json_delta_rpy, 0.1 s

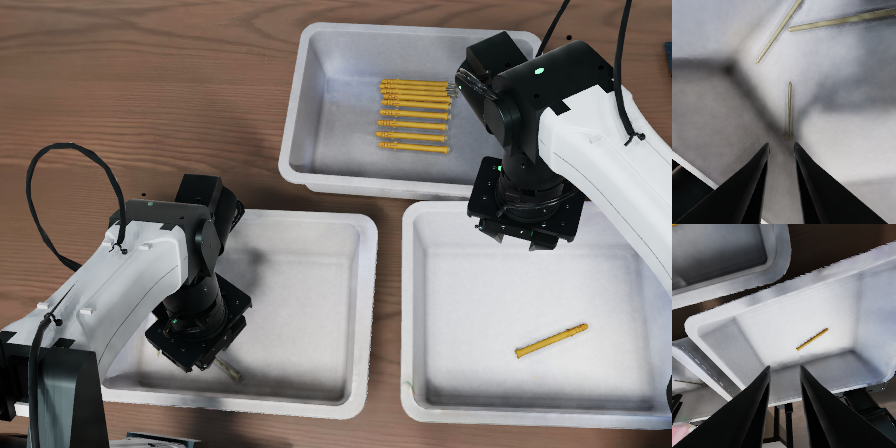R 278 -92 154, -10 -3 -99, -26 -96 5, 29. L 156 246 64, -23 7 -97, 82 -53 -23, 26. Camera -5 10 873, 37 12 -92, 8 -99 -10

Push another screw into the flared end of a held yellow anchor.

{"right": {"position": {"x": -7.0, "y": -3.7, "z": 0.2}, "rotation": {"roll": 0.4, "pitch": 0.2, "yaw": -4.1}, "grip": 0.33}}
